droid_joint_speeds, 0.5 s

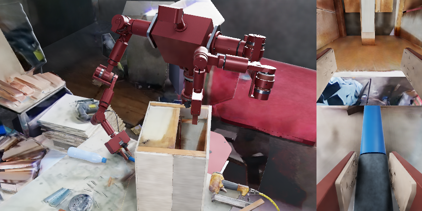R joints 155 -76 -123 -39 83 59 -98, 383 -157 17, 11 70 -70, 99 -15 0, 27. L joints -51 67 0 -93 -105 95 0, 428 261 475, 1 -1 -100, -94 -33 -1, 65. Camera 1680 739 1450, -73 -39 -56, -47 88 0

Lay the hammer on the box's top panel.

[-0.02, 0.13, 0.02, -0.35, -0.08, 0.13, 0.29, 1.00, 0.00, 0.00, 0.00, 0.00, 0.00, 0.00, 0.00, 0.15]
